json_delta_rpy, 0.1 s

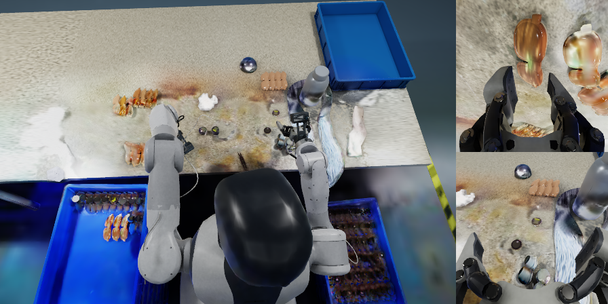R 555 -240 207, 96 15 -24, 15 -99 -3, 126. L 531 298 52, 0 0 -100, -59 81 0, 41. Camera -42 47 1202, 41 0 -91, -4 -100 -1

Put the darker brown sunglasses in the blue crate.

{"left": {"position": {"x": 0.3, "y": -0.7, "z": 0.2}, "rotation": {"roll": 0.0, "pitch": -0.1, "yaw": -0.1}, "grip": 0.33}}
